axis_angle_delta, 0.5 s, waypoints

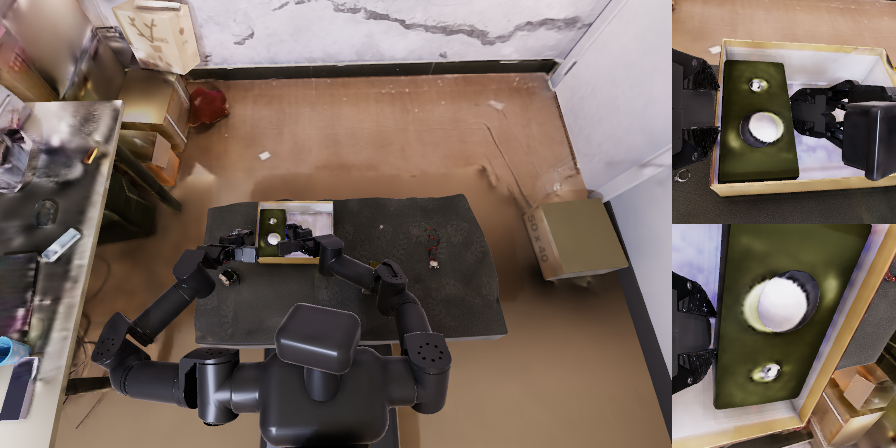R 545 149 67, 51 52 -69, 81 -2 58, 0. L 473 274 198, 49 -30 -82, -86 3 -52, 0. Camera 62 -24 1437, 35 -2 -94, -3 -100 1

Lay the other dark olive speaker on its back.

right position: -1.0 -3.1 3.6; rotation: -0.41 -0.63 -0.66 0.6
left position: -0.4 -0.7 0.0; rotation: -0.41 -0.82 -0.39 1.0
